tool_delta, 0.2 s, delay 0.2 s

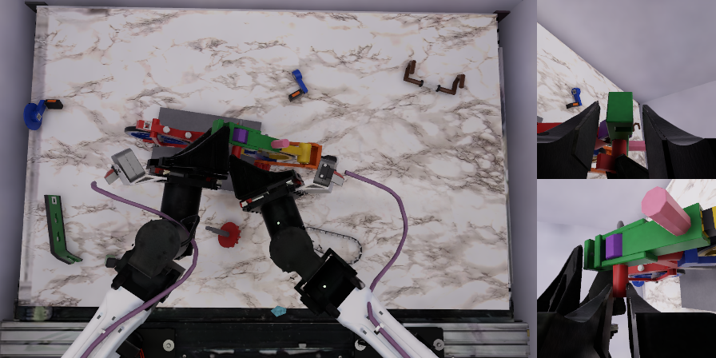R -43 605 79, -34 16 92, 31 95 -5, 15. L -83 581 122, 14 0 99, 51 -86 -7, 39. Camera 853, 1 100 8, 100 -1 0

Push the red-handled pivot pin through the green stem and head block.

R500500500500500500485 L509493453501499500499
